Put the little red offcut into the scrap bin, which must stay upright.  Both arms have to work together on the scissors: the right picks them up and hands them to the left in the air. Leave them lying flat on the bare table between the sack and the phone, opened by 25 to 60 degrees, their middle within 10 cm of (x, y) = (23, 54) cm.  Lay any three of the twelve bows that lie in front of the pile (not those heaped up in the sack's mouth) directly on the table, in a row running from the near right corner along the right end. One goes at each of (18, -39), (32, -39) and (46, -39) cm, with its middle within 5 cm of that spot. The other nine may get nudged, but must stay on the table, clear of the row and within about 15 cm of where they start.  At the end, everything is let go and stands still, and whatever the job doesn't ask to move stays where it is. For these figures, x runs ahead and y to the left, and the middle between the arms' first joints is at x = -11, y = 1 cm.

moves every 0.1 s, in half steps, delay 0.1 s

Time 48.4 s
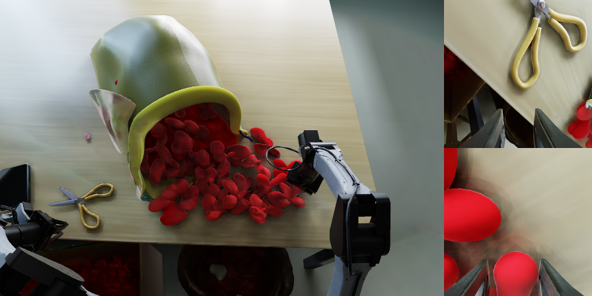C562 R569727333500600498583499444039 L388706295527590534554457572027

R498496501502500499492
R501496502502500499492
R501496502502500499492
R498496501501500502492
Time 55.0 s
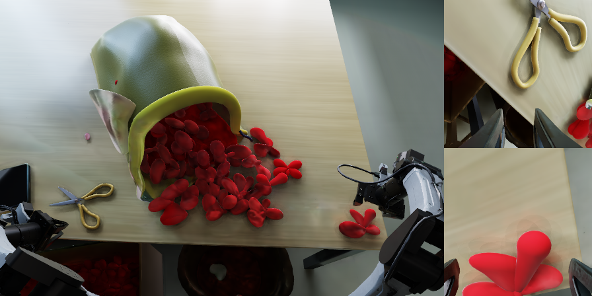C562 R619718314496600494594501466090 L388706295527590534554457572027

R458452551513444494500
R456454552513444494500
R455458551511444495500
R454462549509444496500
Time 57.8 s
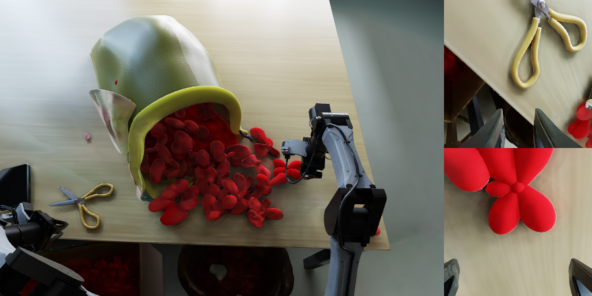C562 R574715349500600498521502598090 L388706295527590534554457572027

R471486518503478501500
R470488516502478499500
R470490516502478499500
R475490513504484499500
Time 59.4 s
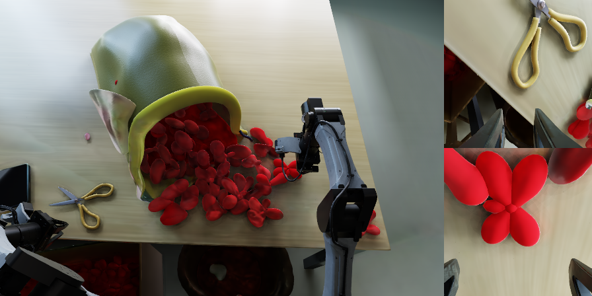C562 R569712352500600500506500600090 L388706295527590534554457572027

R501504497
R501502497
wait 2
R499524496
R498542494
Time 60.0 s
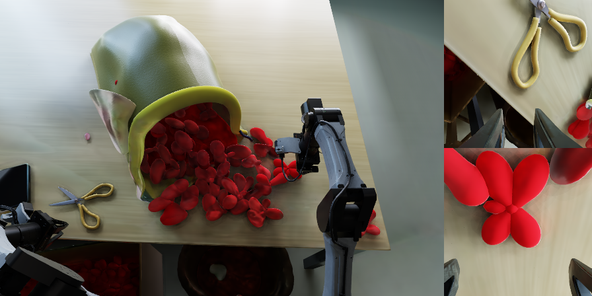C562 R569714352500600499506500600090 L388706295527590534554457572027

R498548490
R499528491
R498514497
R497498499
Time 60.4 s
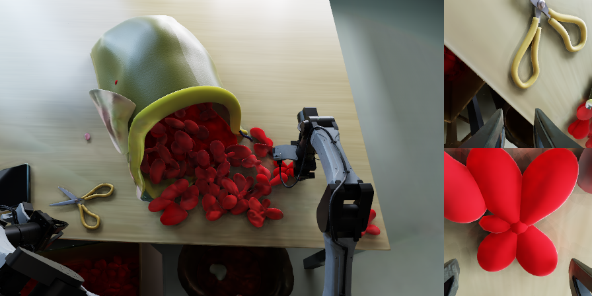C562 R569725350500600496506504600090 L388706295527590534554457572027

R498492501507500500500
R498490504507500500500
R497490502507500500500
R499490506507500500500
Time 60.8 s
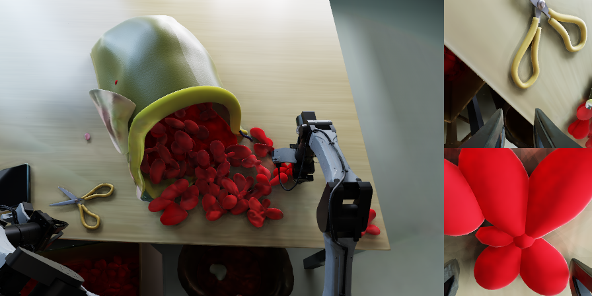C562 R569728350500600496506504600090 L388706295527590534554457572027

R498492504507500500500
R498494504507500500500
R498492501
R499492498
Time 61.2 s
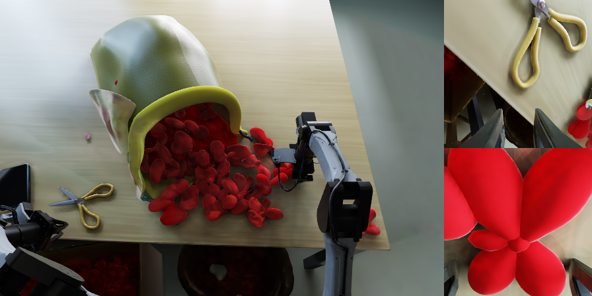C562 R569728350500600497506503600090 L388706295527590534554457572027

R499492498
R497492499
R499492498
R499492498
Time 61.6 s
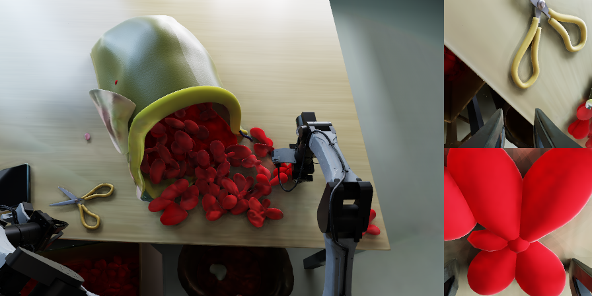C562 R569728350500600498506502600090 L388706295527590534554457572027

R499492498
R499490498
R497490499
R497492499
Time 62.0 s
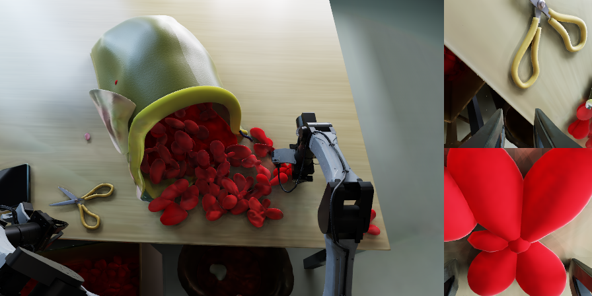C562 R569728350500600499506501600090 L388706295527590534554457572027

R498492501
R498492501
R499492503
R501492504
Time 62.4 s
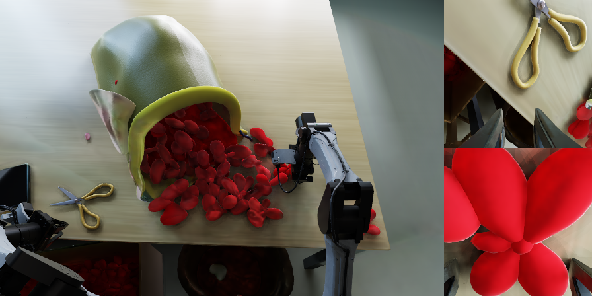C562 R569728350500600498506502600090 L388706295527590534554457572027

R501492504
R501492504
R501492504
R502492503
R502494503
R502498503
hold
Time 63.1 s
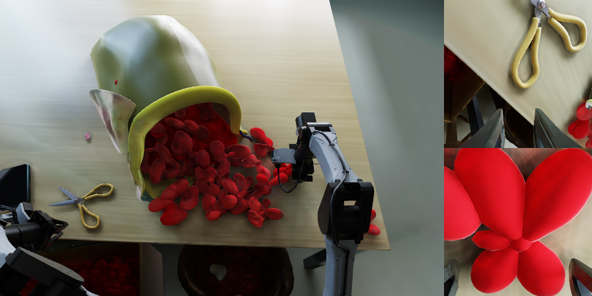C562 R569727350500600499506501600090 L388706295527590534554457572027

hold
R501498502500500500495
R501498502500500500495
R502498503500500500492
R502498503500500500492
R502498503500500500492
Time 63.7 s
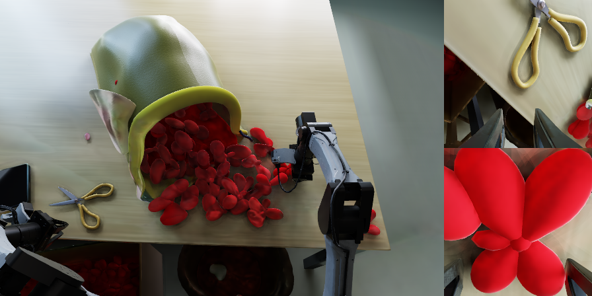C562 R569727351500600500506500600079 L388706295527590534554457572027

R501502502500500500492
R502504499499500498492
R502504499499500498492
R502504499499500498492
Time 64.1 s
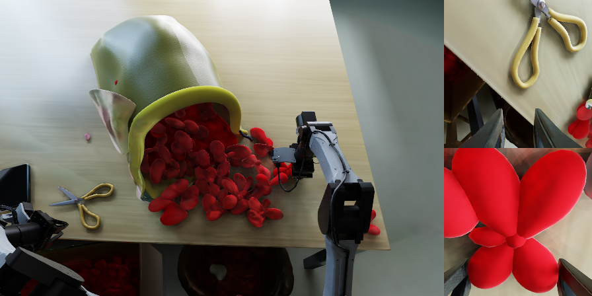C562 R569727351500600500506500600068 L388706295527590534554457572027

R502504499499500498492
R502504499499500498492
R502504499499500498492
R502504499500500500492
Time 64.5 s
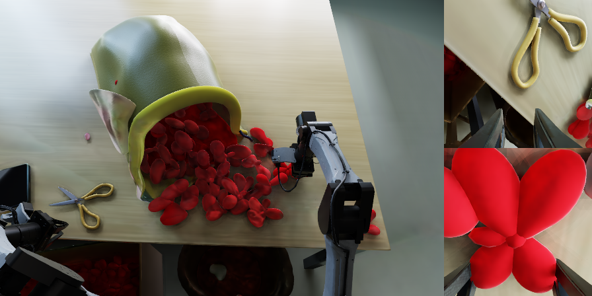C562 R569726351501600500506500600062 L388706295527590534554457572027

R500504500500500500492
R501506497498500501495
R499504498498500501495
R527494503500500500506
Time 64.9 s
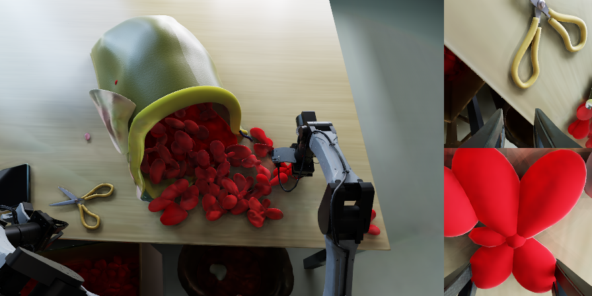C562 R569726351501600500506500600061 L388706295527590534554457572027

R555484508
R561482511
R586474504
R598470491
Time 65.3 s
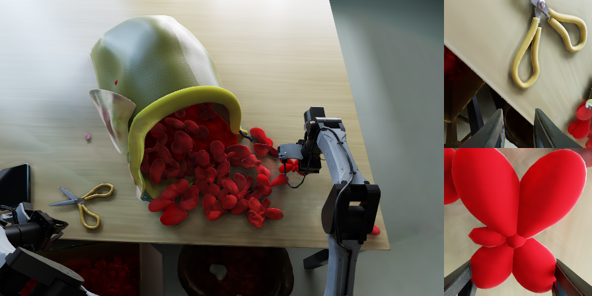C562 R577720352501600502507498600061 L388706295527590534554457572027

R597478479496502501500
R593488477497504499500
R583492469496506501500
R579492460496506501500
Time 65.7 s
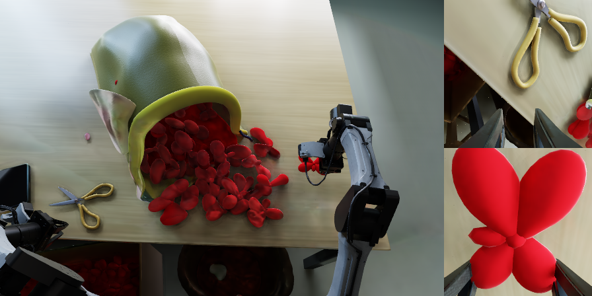C562 R592717349501600500511500599061 L388706295527590534554457572027

R580492457498510501500
R582490453500512500500
R582486458503512501500
R582484460503512501500
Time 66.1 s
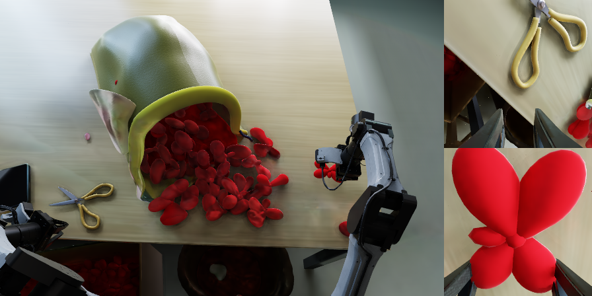C562 R605718342500600497518503598061 L388706295527590534554457572027

R578488461503510501500
R567504466503508501500
R553514471503506501500
R539518475
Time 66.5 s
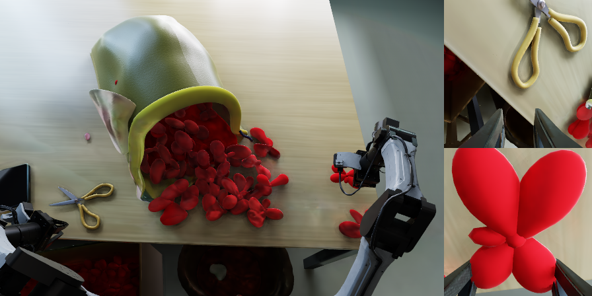C562 R618719338500600498525501597061 L388706295527590534554457572027

R528514478500502500500
R520514484
R514516488
R511518488
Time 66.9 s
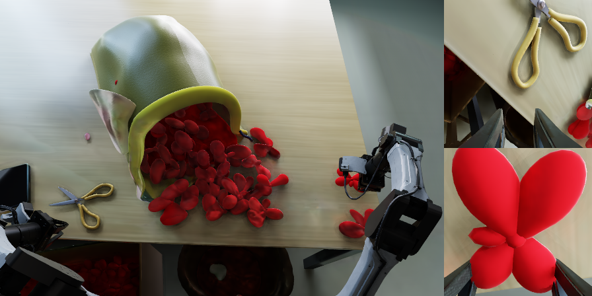C562 R621722337501600499526501597061 L388706295527590534554457572027

R510520486
R510520483
R510522483
R509524484
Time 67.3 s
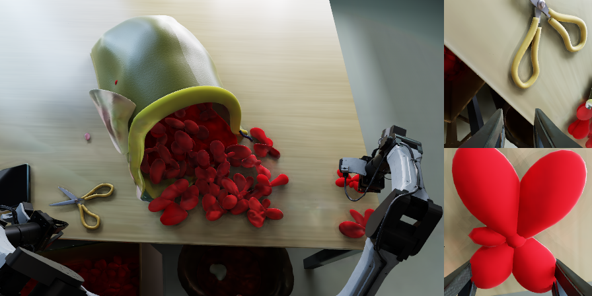C562 R622724336501600500526500597061 L388706295527590534554457572027

R507520485
R504516485
R504514485
R505512487
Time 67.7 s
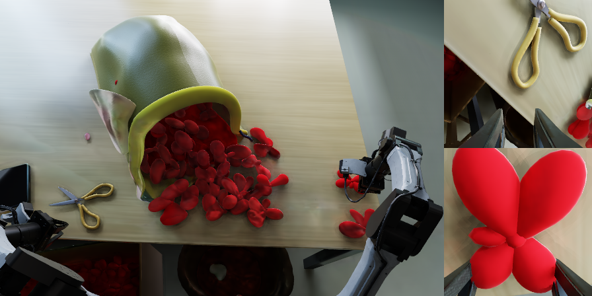C562 R622725336501600500525500597061 L388706295527590534554457572027

R505512487
R505512487
R504510488
R501506494
hold
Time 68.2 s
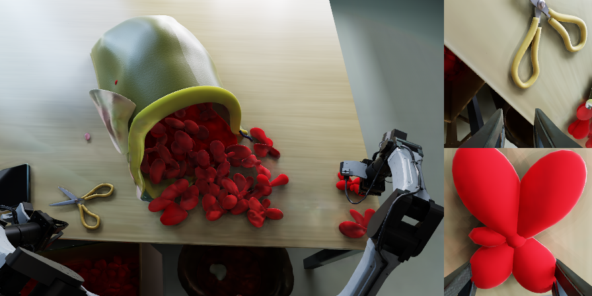C562 R623726335500600499526501597061 L388706295527590534554457572027

hold
R499502498500502500521
R499502498500502500521
R499498498500502500512
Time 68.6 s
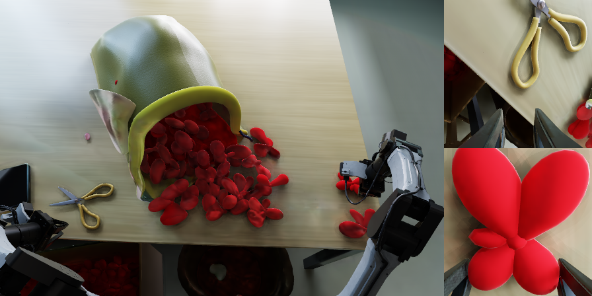C562 R623727334500600498526502597081 L388706295527590534554457572027

R501494502
R502494503
R502494503
R501458504
R498422504
R474404523507506503500
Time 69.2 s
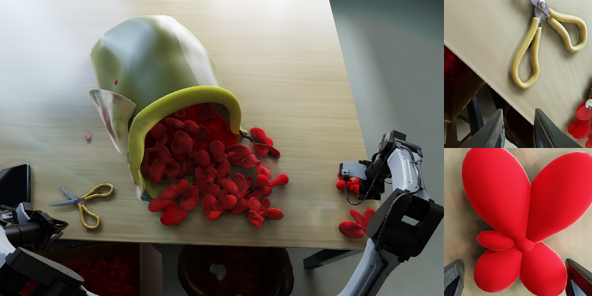C562 R622725332498600495526505597082 L388706295527590534554457572027

R450402544513510505500
R427430553514514510500
R403456560515514511500
R395474556513514515500
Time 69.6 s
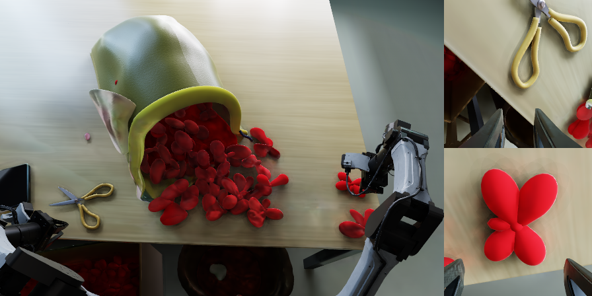C562 R616715337497600498531503595082 L388706295527590534554457572027

R396478550511516516500
R400478549513518518500
R400480549513518518500
R397480552513518518500
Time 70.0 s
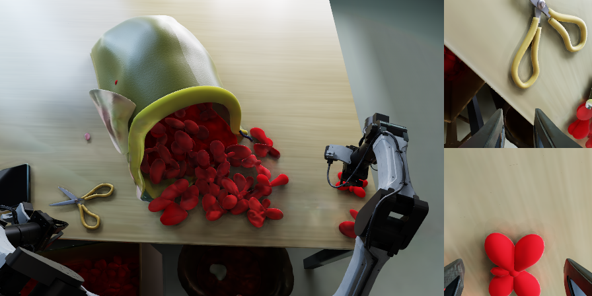C562 R602715343491600500538503593082 L388706295527590534554457572027

R396482553513516518500
R396482550513516518500
R397484552514518520500
R396484550514518520500
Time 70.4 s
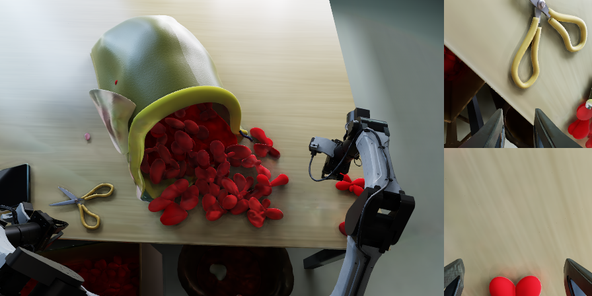C562 R589715349485599506544501590082 L388706295527590534554457572027

R394486544511516519500
R394488540509516520500
R392490538506516520500
R399494533505516521500
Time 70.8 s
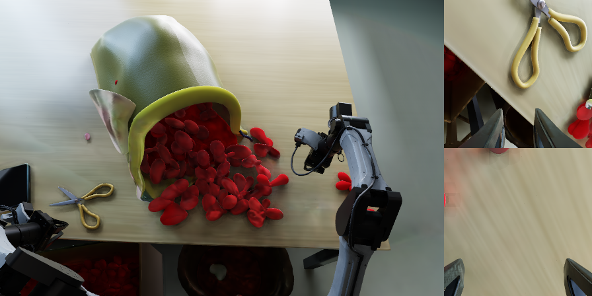C562 R575714356480597514551498586082 L388706295527590534554457572027

R421494526504512517500
R431496526504510517500
R438500523503508515500
R438500523504508512500
